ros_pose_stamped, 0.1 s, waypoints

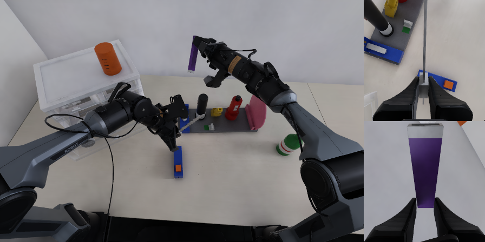R 496 -28 376, 71 70 -4, -53 57 63, 24. L 281 31 189, 19 -40 -90, -91 -41 -1, 11. Camera 3 -2 709, 53 3 -85, 7 -100 1
right_pose: {position: {x: 0.4959, y: -0.0277, z: 0.3764}, orientation: {x: -0.035, y: 0.722, z: 0.462, w: 0.514}}
right_gripper: {position: 0.0245}
left_pose: {position: {x: 0.2806, y: 0.0315, z: 0.1890}, orientation: {x: 0.816, y: -0.531, z: 0.195, w: 0.119}}
left_gripper: {position: 0.0114}

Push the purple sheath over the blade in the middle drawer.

right_pose: {position: {x: 0.4896, y: -0.0201, z: 0.3707}, orientation: {x: -0.044, y: 0.717, z: 0.473, w: 0.510}}
right_gripper: {position: 0.0000}
left_pose: {position: {x: 0.3259, y: 0.0185, z: 0.2103}, orientation: {x: 0.902, y: -0.310, z: 0.232, w: 0.189}}
left_gripper: {position: 0.0000}
